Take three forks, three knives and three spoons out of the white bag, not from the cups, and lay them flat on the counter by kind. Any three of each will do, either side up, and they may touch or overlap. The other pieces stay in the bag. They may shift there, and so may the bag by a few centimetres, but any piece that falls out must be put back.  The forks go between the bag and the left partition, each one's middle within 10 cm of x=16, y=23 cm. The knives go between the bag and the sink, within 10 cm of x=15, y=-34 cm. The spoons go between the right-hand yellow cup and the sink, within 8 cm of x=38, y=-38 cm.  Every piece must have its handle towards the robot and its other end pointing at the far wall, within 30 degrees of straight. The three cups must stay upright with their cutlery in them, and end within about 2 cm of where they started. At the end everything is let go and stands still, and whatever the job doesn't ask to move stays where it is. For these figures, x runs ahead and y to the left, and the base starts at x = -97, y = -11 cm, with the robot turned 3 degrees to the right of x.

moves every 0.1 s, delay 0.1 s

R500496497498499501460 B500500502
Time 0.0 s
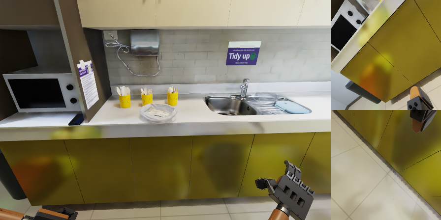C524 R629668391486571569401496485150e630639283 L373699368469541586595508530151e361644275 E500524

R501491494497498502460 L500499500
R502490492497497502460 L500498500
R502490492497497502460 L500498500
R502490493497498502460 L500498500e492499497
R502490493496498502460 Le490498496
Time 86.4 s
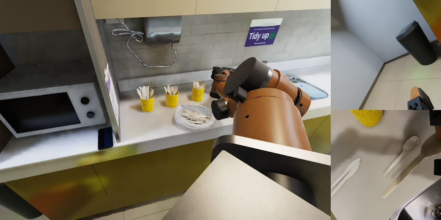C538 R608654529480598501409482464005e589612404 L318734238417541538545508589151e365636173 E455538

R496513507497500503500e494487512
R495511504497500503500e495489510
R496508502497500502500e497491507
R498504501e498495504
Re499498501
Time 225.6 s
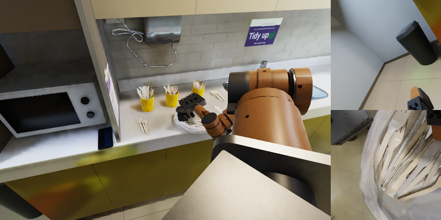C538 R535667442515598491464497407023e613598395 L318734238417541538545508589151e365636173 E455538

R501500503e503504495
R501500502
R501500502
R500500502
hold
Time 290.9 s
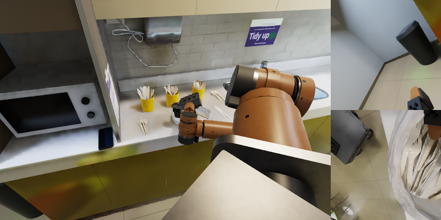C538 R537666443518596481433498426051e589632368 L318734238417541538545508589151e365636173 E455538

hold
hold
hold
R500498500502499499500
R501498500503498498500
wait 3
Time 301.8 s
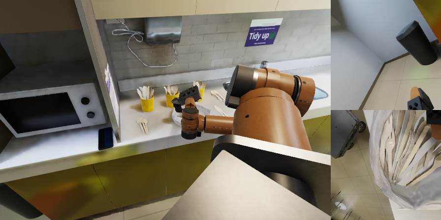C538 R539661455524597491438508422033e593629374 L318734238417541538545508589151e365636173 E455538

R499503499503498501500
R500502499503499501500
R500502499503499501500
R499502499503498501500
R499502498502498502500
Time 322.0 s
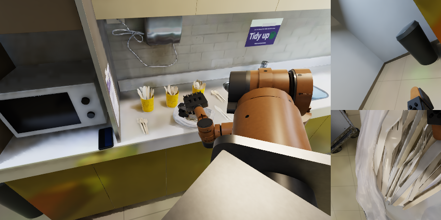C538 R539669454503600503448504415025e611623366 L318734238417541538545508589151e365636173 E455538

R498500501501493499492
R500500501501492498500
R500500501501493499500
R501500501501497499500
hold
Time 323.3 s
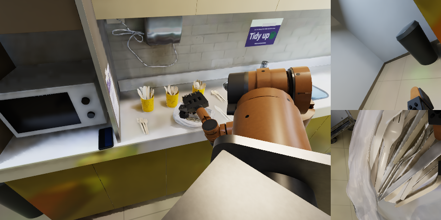C538 R538669455505600509459510409017e616619368 L318734238417541538545508589151e365636173 E455538

R500498500505499498500
R500499500505499498500
R500499500506499498500
R500498500506500498500
R500499500503500499500
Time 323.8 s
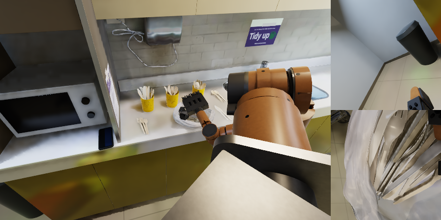C538 R538668455508598519460520410017e615619367 L318734238417541538545508589151e365636173 E455538

hold
hold
hold
hold
R499500500499498499500
R499500500497496498500
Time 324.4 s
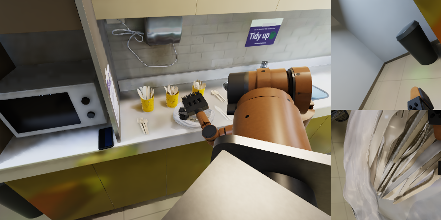C538 R538668455509598520461522410017e615619367 L318734238417541538545508589151e365636173 E455538

R499500500497495499493
R499501500498495501493
R500501500498496501500
R500501500498496500500
R499500500499494500500
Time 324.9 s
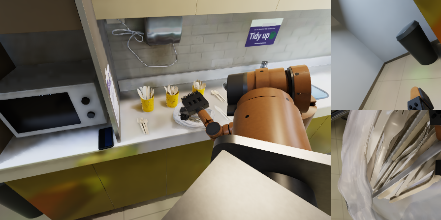C538 R538668454507598516468517407009e619615370 L318734238417541538545508589151e365636173 E455538

R500500500500496499500
hold
hold
hold
R499501500498498500492
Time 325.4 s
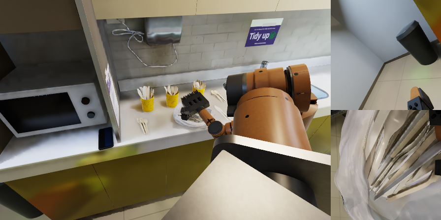C538 R538668455507598516472517406008e621612371 L318734238417541538545508589151e365636173 E455538

R498501500497496501492
R499500500499495501500
R500500500499495500500
hold
hold
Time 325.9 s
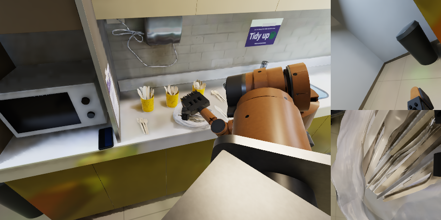C538 R537669454505599514478515404000e623609373 L318734238417541538545508589151e365636173 E455538

hold
hold
hold
hold
R500498500
R500497500
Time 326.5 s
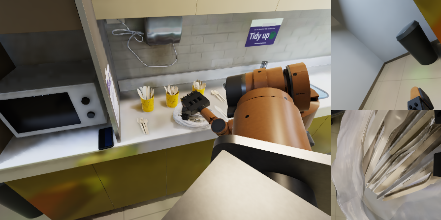C538 R537669454505599514479514403000e624608373 L318734238417541538545508589151e365636173 E455538

R499497500
R499496500
R499492500
R499489500
R499489500
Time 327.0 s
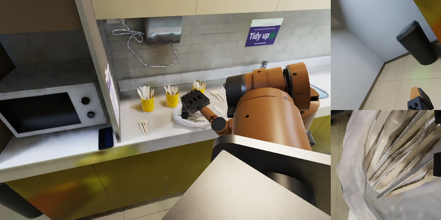C538 R537666454505599514479514403000e624607374 L318734238417541538545508589151e365636173 E455538

R499489500
R500494500
hold
hold
hold
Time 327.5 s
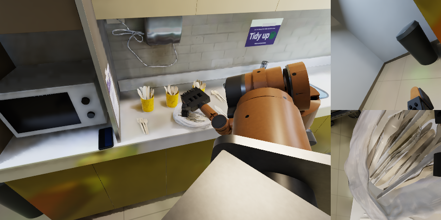C538 R536663454505599513479514403000e625606374 L318734238417541538545508589151e365636173 E455538

R498487500e501498501
R495461498e505493501
R493444495e507491501
R494454494e505493502
R497480496e502497501
R499496499
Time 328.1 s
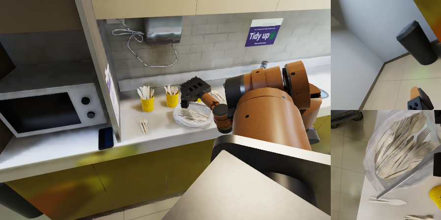C538 R534644453505599514479514403000e628603374 L318734238417541538545508589151e365636173 E455538

hold
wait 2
R501497504501501500500e499502500
R505489515502504501500e496506499
R512479529504508502500e493512498
R520470541505511503500e489517497
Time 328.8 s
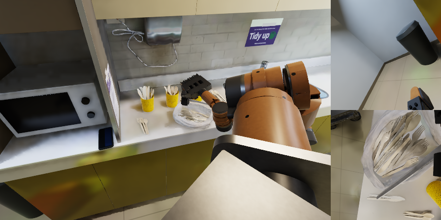C538 R536640457505599516474517405000e626605374 L318734238417541538545508589151e365636173 E455538

R530464548506514504500e486521497
R541462551505517505500e482524497
R552466549503519506500e477527496
R561473544501520508500e473529495
R568486535498520509500e469530494
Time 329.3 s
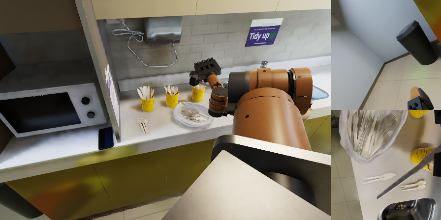C538 R558622483504597522446521418000e617617372 L318734238417541538545508589151e365636173 E455538

R571501525496520510500e465529494
R570516515493519511500e462527494
R563531505490517512500e459525495
R552543497490515512500e458522495
R540551490489512512500e459518494
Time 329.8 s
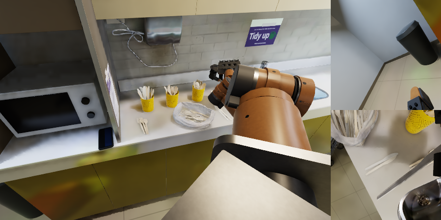C538 R595630492493599510420501441000e598631369 L318734238417541538545508589151e365636173 E455538

R528554485489509512500e461514495
R516552483490507511500e465511495
R508546484491505509500e471507496
R503534487494504507500e478504497
R500520492497502504500e487502498
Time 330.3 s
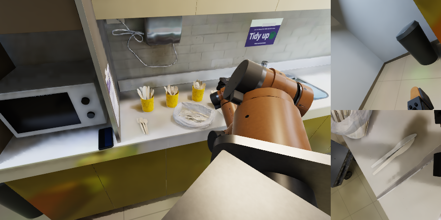C538 R606656484476597494414476455000e580638366 L318734238417541538545508589151e365636173 E455538

R499508497e495501499
hold
hold
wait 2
R500503500
R500507501
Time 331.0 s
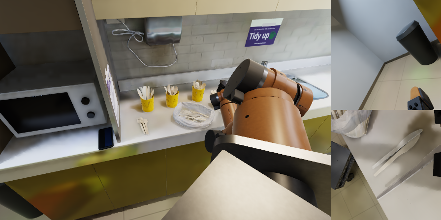C538 R606659483474596493414473456000e578638366 L318734238417541538545508589151e365636173 E455538

R500509501e515499495
R500509500e520499493
R502509499
R500509500
R500508500
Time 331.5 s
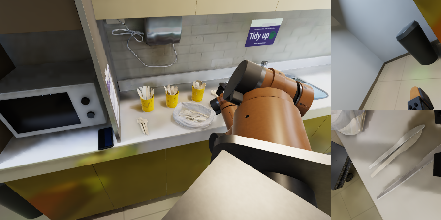C538 R606664483474596493414473456000e582638363 L318734238417541538545508589151e365636173 E455538

R500507500e517497496
R500504500e522496496
R502502498
R500499499500500500530
R500498500500500501530
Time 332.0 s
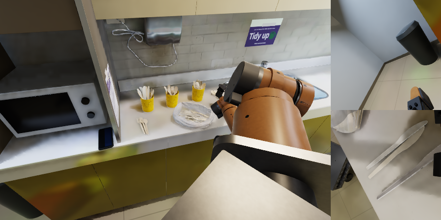C538 R606666483473596493414473456008e587637362 L318734238417541538545508589151e365636173 E455538

R500497500500500500515e515496500
R501496500e517495500
R502496500
R500494500
R500491500
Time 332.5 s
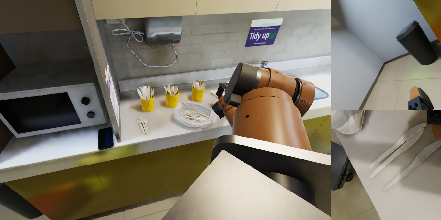C538 R606665483473596493414473456031e591636362 L318734238417541538545508589151e365636173 E455538

R500489501
R500488501e512495504
R500487500e512495504
R501487500
R500488501
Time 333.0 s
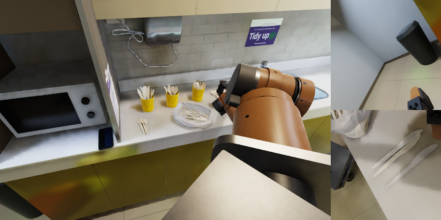C538 R606659483473596493414473456031e595635363 L318734238417541538545508589151e365636173 E455538

R500488500
R500487500
R500487501
R500487501
R500488500
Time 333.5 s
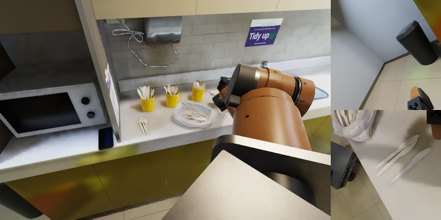C538 R606653483473596493414473456031e597633365 L318734238417541538545508589151e365636173 E455538

R500488500
R500488500
R500487500
R500487501
R500487501
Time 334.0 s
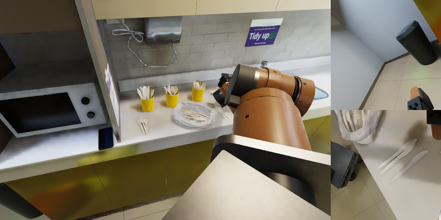C538 R606647483473596493414473456031e598632368 L318734238417541538545508589151e365636173 E455538

R500493500
R500498500
hold
hold
hold
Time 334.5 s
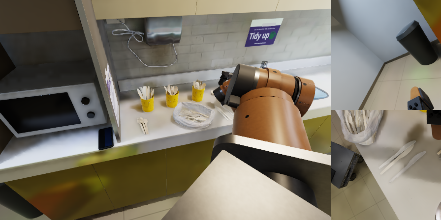C538 R606644483473596493414473456031e599631369 L318734238417541538545508589151e365636173 E455538

hold
hold
hold
hold
hold
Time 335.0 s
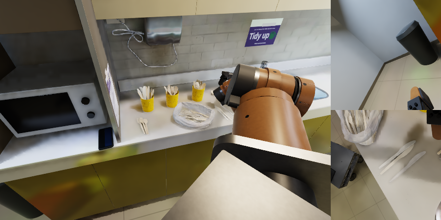C538 R606644483473596493414473456031e599631369 L318734238417541538545508589151e365636173 E455538

hold
hold
hold
hold
hold
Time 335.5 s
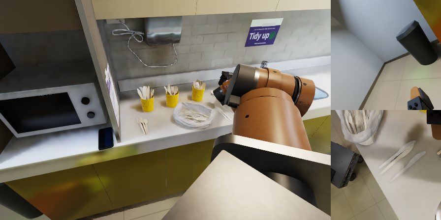C538 R606644483473596493414473456031e599631369 L318734238417541538545508589151e365636173 E455538

done
